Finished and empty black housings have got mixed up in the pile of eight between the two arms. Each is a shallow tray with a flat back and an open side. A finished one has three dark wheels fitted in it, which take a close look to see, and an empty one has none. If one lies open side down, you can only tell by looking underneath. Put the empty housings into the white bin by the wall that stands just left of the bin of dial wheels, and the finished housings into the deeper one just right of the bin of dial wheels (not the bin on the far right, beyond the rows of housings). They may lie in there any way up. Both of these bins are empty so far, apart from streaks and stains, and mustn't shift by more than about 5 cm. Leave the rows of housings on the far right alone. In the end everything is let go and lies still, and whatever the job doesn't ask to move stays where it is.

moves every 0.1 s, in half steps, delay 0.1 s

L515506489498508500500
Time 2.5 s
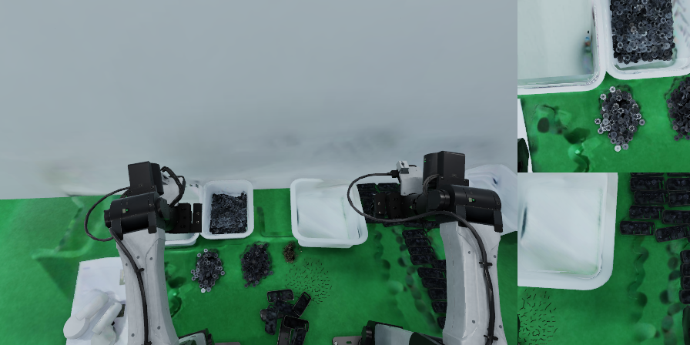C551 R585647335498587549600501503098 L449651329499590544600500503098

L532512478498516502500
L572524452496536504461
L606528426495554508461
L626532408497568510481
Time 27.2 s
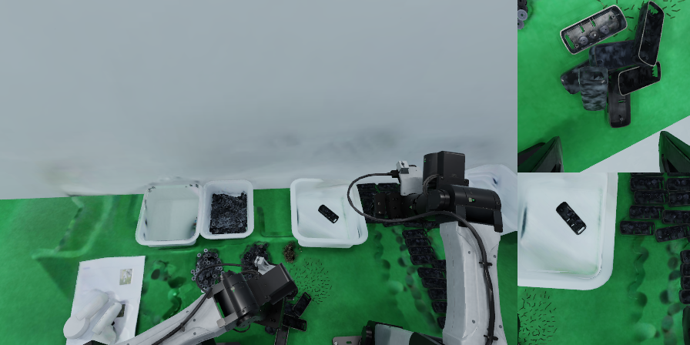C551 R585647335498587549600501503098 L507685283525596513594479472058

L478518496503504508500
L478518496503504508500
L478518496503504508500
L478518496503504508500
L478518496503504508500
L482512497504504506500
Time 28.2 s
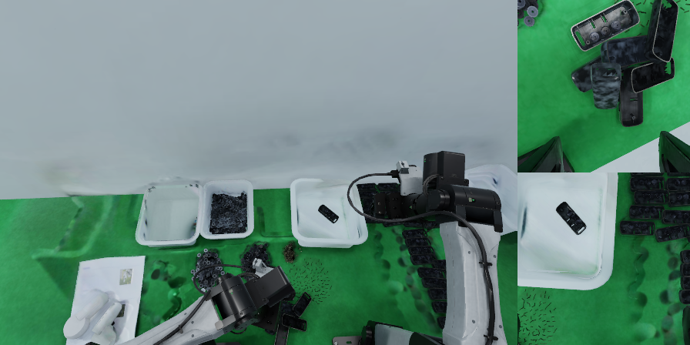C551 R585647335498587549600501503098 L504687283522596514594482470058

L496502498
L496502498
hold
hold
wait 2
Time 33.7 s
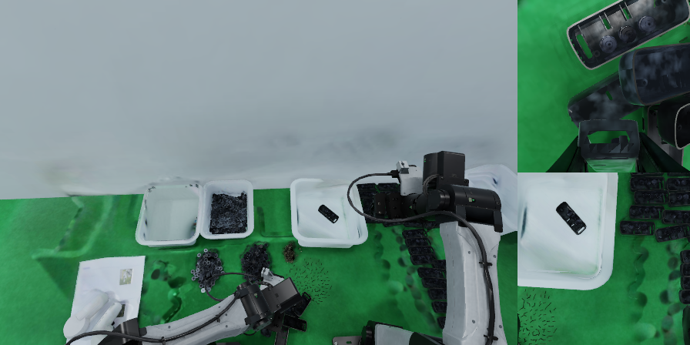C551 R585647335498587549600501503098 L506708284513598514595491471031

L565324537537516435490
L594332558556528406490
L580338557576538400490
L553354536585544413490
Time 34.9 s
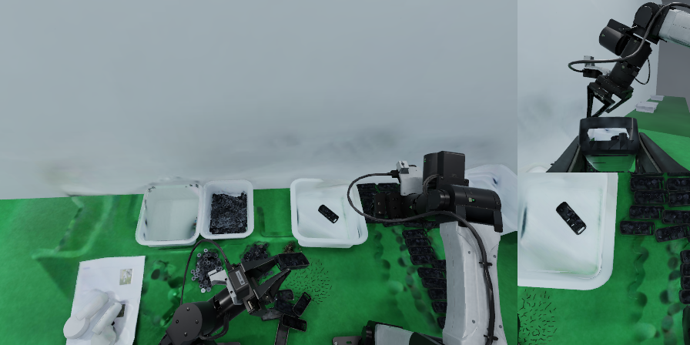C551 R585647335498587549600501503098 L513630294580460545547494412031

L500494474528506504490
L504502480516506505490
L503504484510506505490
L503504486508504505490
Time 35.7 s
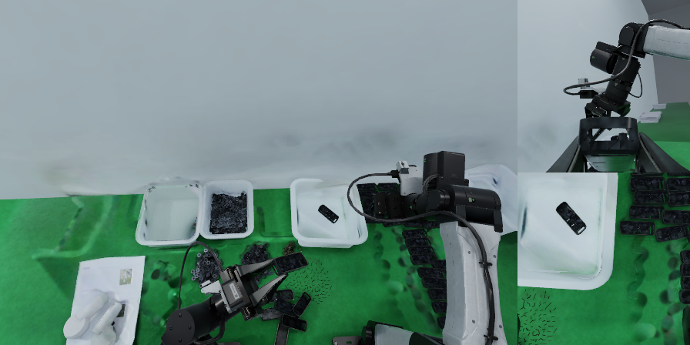C551 R585647335498587549600501503098 L512627291580454539546506411031

L501502488506504502490
L501502488506504502490
L501502488506504502490
L501502488506504502490
L501502488506504502490
L501502490506502502490
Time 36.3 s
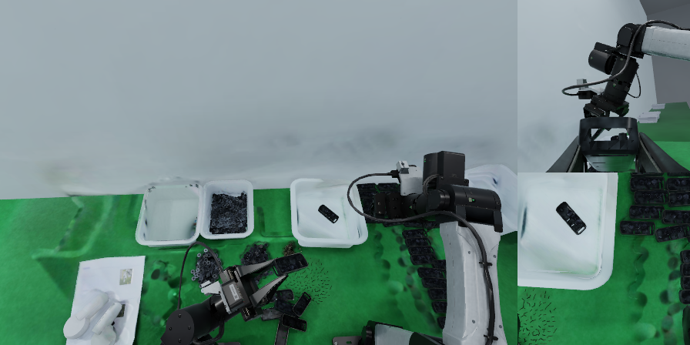C551 R585647335498587549600501503098 L512627290580454537545507411031

L502502494
hold
hold
hold
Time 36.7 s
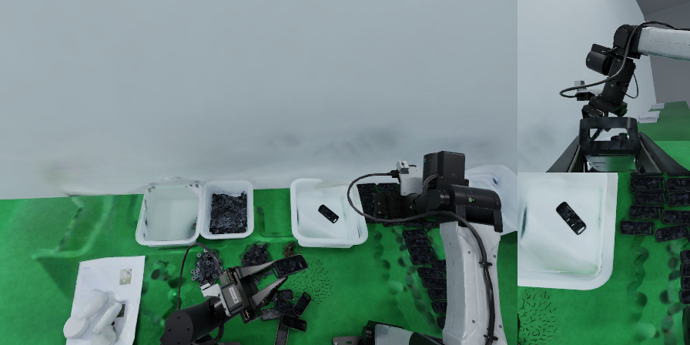C551 R585647335498587549600501503098 L512627290581454537545508411031

L511508515488502505490
L522512530475502510490
L549514570442502517490
L564498597420500520490
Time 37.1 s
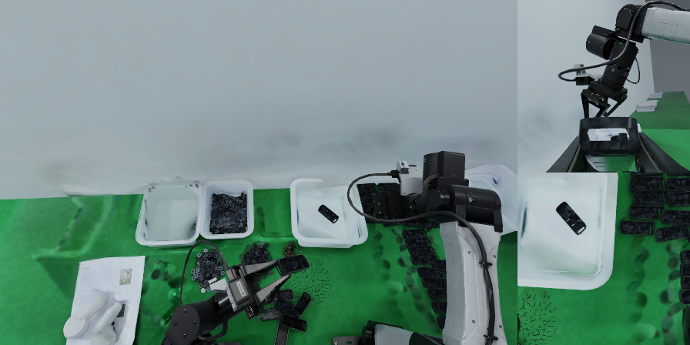C551 R585647335498587549600501503098 L517634295585469542544500410031

L573480620402492516490
L574478630395482512490
L571490636395470510490
L569504636399460510490
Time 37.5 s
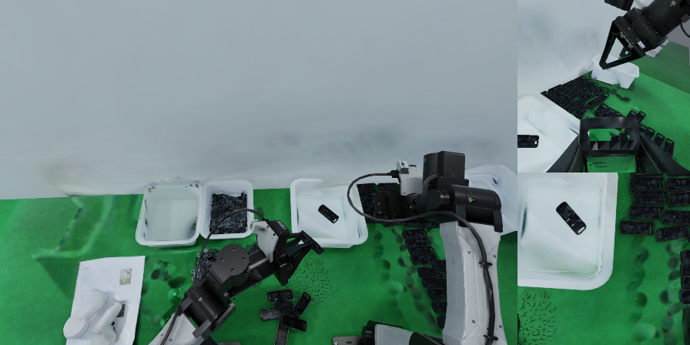C551 R585647335498587549600501503098 L530640313586512551551464422031

L565530636401452512490
L561536633407444513490
L554554629413434515490
L546570626418428519490
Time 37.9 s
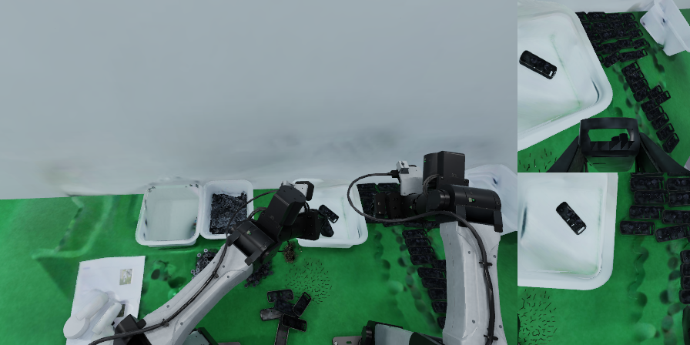C551 R585647335498587549600501503098 L541654333567559546574442466031

L533590615428422524490
L527602609438420527490
L519620592452430526490
L518630582466444523490
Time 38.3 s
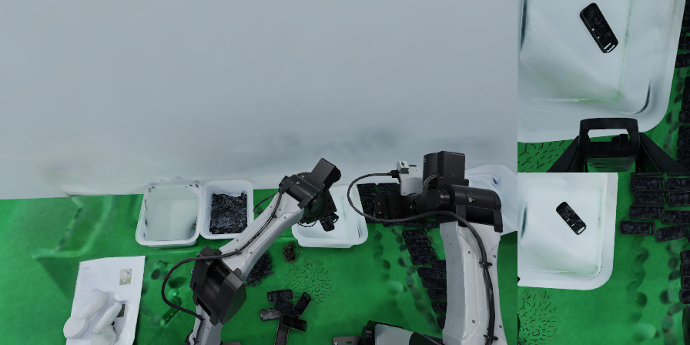C551 R585647335498587549600501503098 L547674347536589529589458518031

L513630563476462518490
L514626551487474515490
L509604541493484511490
L511584537500488506490
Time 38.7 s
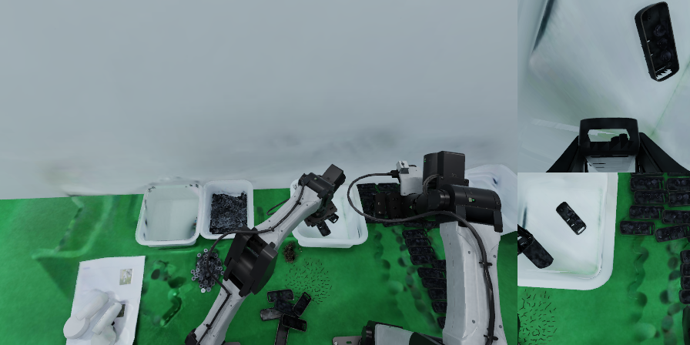C551 R585647335498587549600501503098 L550701354519597516589476539031

L507558533504490502490
L502542526504490502490
L493534515502492506490
L489532511499492508490
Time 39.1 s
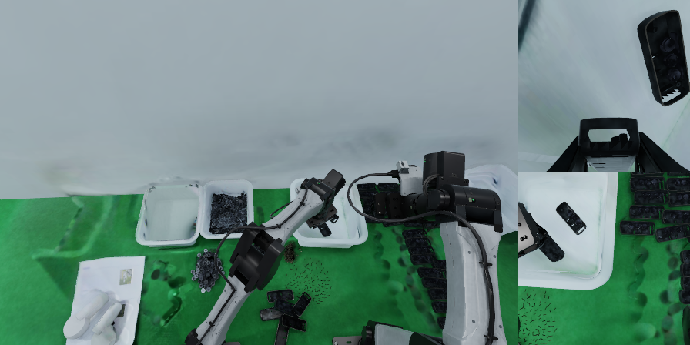C551 R585647335498587549600501503098 L553706357521596518588474540031

L487528511499492508520
L489524511502492506520
L489522511502492506517
L489522509500492506500
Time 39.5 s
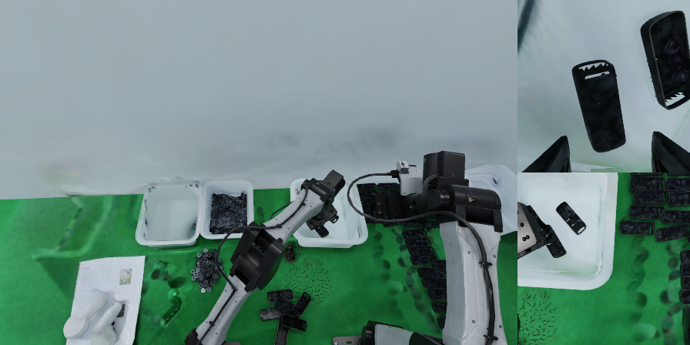C551 R585647335498587549600501503098 L553707357520596518588474540049

L489518509502492506500
L489518509502492506500
L489518509502494506500
L491516511502494506500
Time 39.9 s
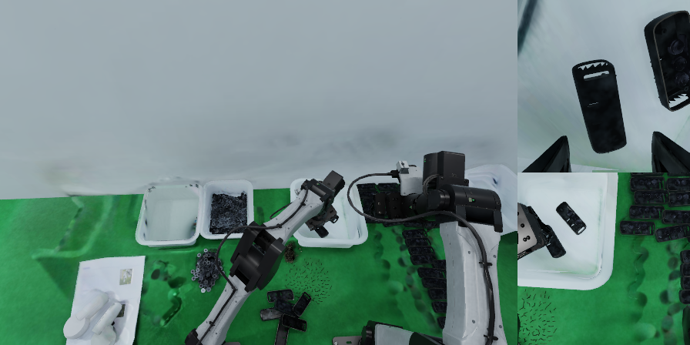C551 R585647335498587549600501503098 L552708357520596518588475540049

L491516511502494506500
L491516511502494504500
L491516511502492504500
L491516511502494506500
L489516509500494506500
L491514511502494506500
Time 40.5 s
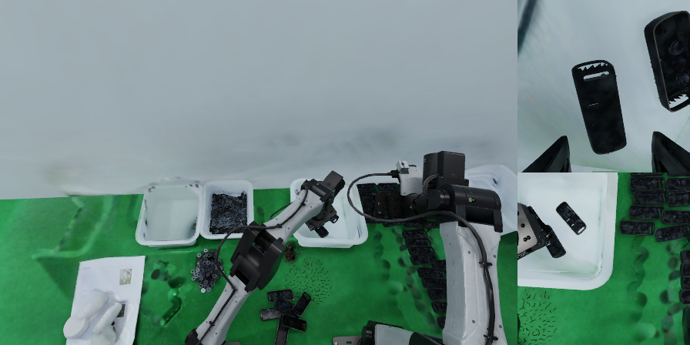C551 R585647335498587549600501503098 L552708357520596518588474540049

L491514511502492506500
L491514511502494504500
L491514511502494504500
L491516509500494506500
L491516509500494506500
L487494507504494502500
L486472505506494500500
L478418496510492495500
L475356490519492489500
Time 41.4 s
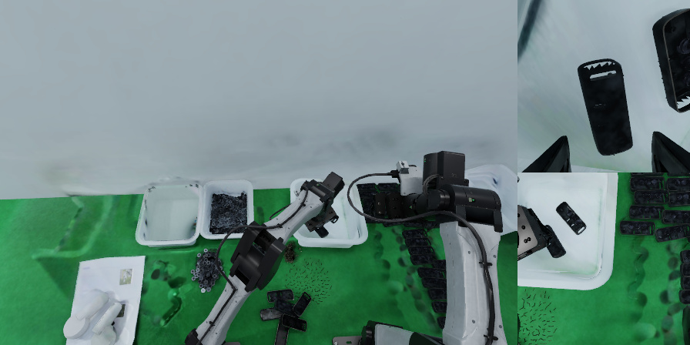C551 R585647335498587549600501503098 L551708355518597516588476541049

L469324457519510493509
L468324429516528501509
L471384387506560521505
L485436360499584534500
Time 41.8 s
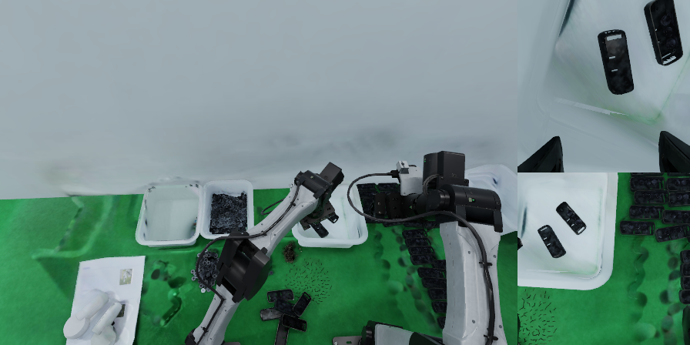C551 R585647335498587549600501503098 L543685344517597515593479531058

L493480341492602544500
L489504339490608547500
L488504401497576532500
L489494461505542514500
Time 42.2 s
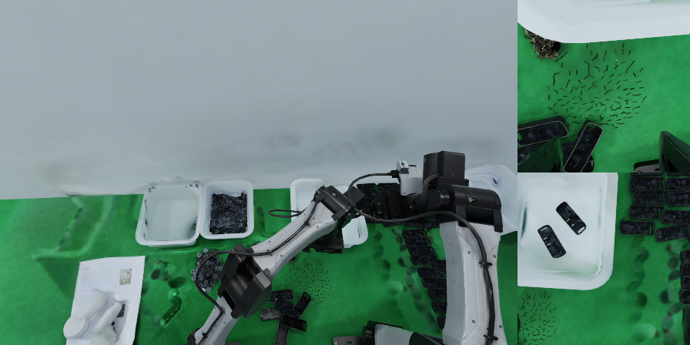C551 R585647335498587549600501503098 L543686315497600498598503481058

L492484501510518503500
L487482511510506501500
L489482509510502501500
L489482509510500501500
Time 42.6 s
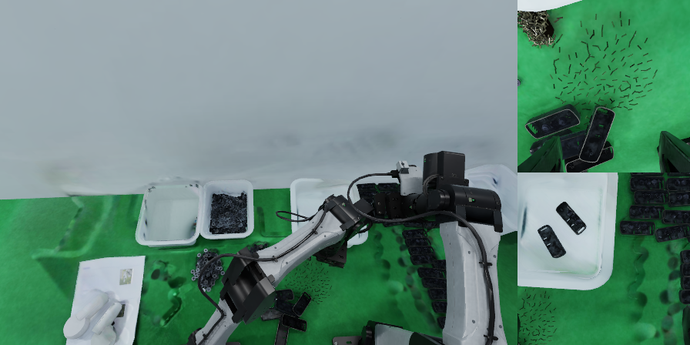C551 R585647335498587549600501503098 L543686314496600499596504474058

L489482509510500501500
L491482507508500499500
L491482507508500499500
L491482507508500499500
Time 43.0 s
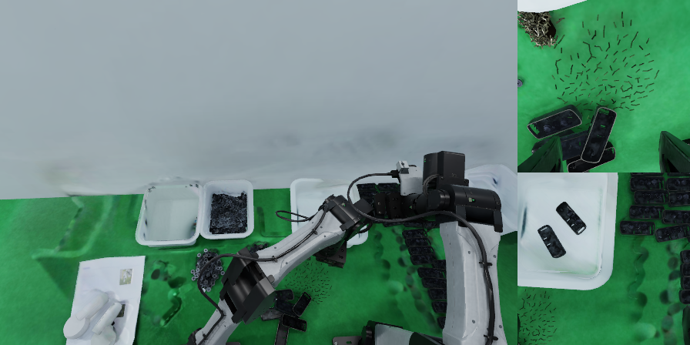C551 R585647335498587549600501503098 L542686314495600499596504473058

L493482507508500499500
L493484507508500499500
L493482507508500499500
L493482507508500499500
L493482509508500499500
L489488491510508501500
L484494475512518503500
L471504435515540507500
L468512401517562511500
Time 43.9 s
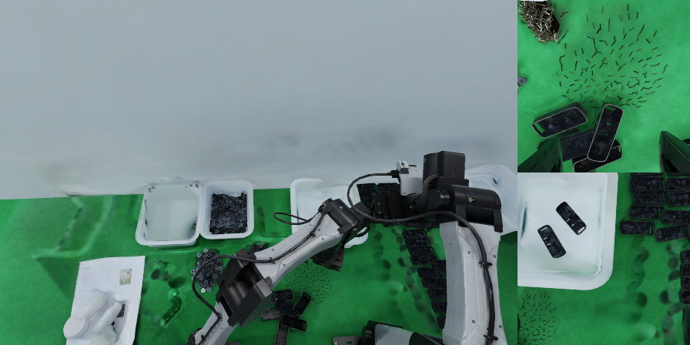C551 R585647335498587549600501503098 L540688312494600500595506469058

L466512393517568513500
L469512409519564512500
L476506446517546509500
L480502468515532507500
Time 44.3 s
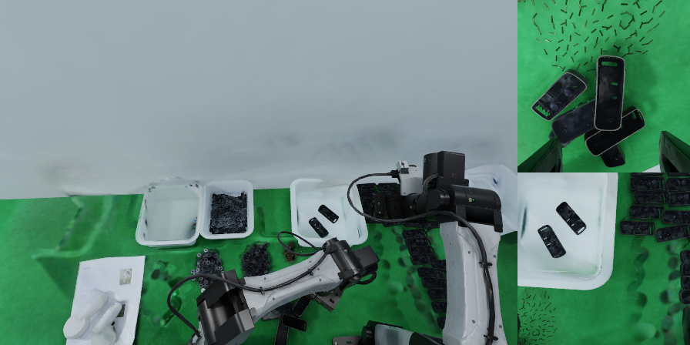C551 R585647335498587549600501503098 L534692292489599508576514437058

L493496493514518503500
L496492502512510499500
L499488508510506497500
L500488506508504497500
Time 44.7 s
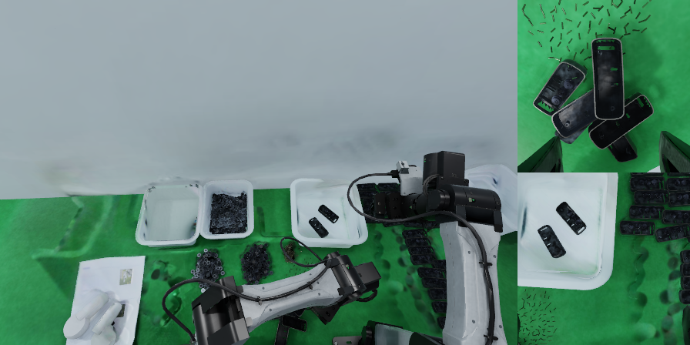C551 R585647335498587549600501503098 L533693290487599510572516432058

L502486506508502499500
L502488506508502499500
L502488506508502499500
L502488506508502499500
L502488506508502499500
L502488506508502497500
L502488506508502497500
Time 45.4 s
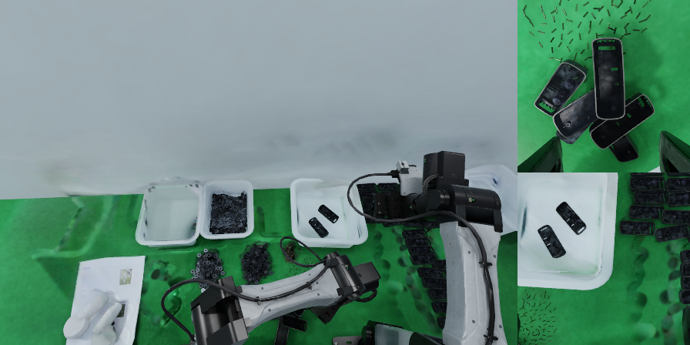C551 R585647335498587549600501503098 L533693290487599511571517432058

L502488506506502498500
L502490504506502498500
L502490504506502498500
L502490504506500498500
L502490502506500498500
L504490502506502496500
L504490502
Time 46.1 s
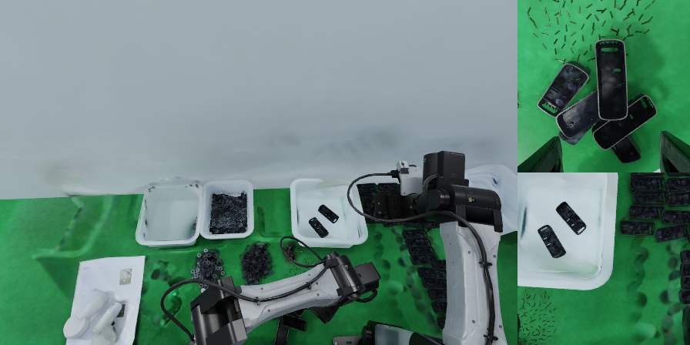C551 R585647335498587549600501503098 L533693290487598512571518432058

L502490504
L502490504
L502490504
L502490504
L502508504504500498500
L502528506
L498566506502500506500
L493590507501500510500
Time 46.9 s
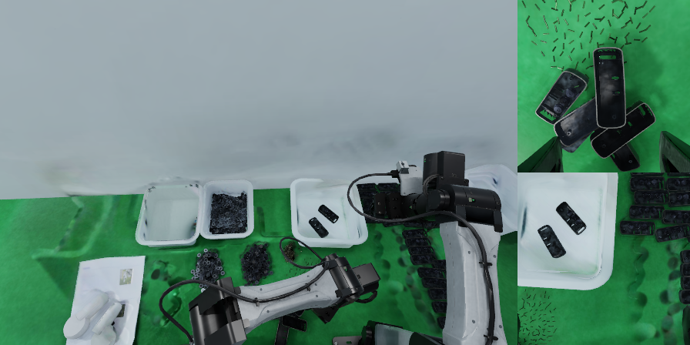C551 R585647335498587549600501503098 L534695291490599514571517432058

L489588507501500510500
L483584507499500512500
L481574509499500512500
L483568509499500510500
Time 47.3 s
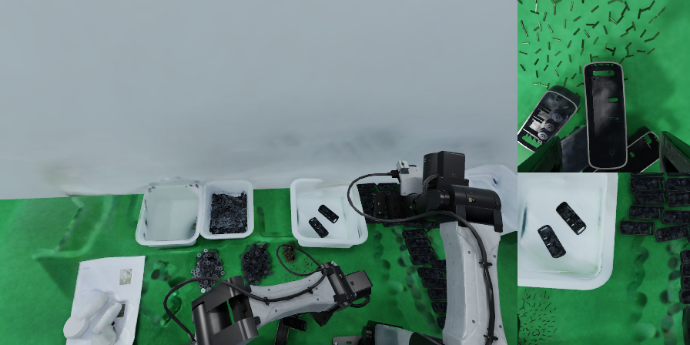C551 R585647335498587549600501503098 L534708292490598515571518431058

L483560509499500510500
L483554509497498510500
L485540509497498510500
L487530507497498508500
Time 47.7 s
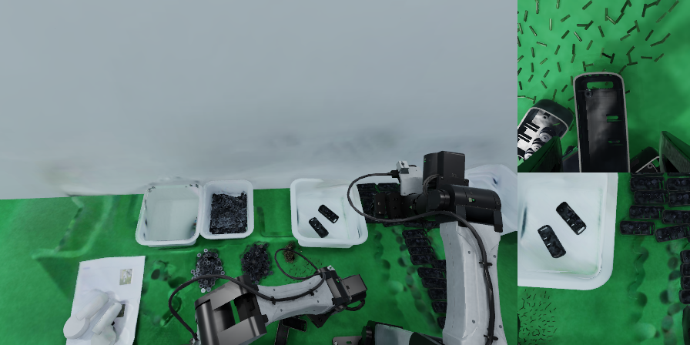C551 R585647335498587549600501503098 L533714292489598516570519431058

L489522507497498508500
L489520507497498508500
L489520507497496508500
L490520505497496508500
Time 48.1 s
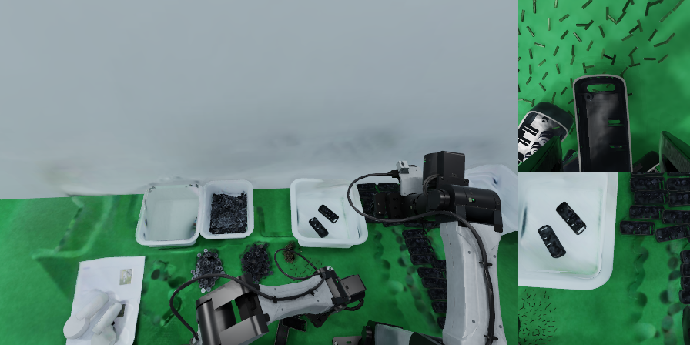C551 R585647335498587549600501503098 L533714292489598516569519430058

L490520505497496508500
L490518505499496508500
L490520505497496508500
L490520505497496508500
L490520505497496508500
L490520505497496508500
L490518505497496508500
L492514505500496506500
L496508504
L496504502
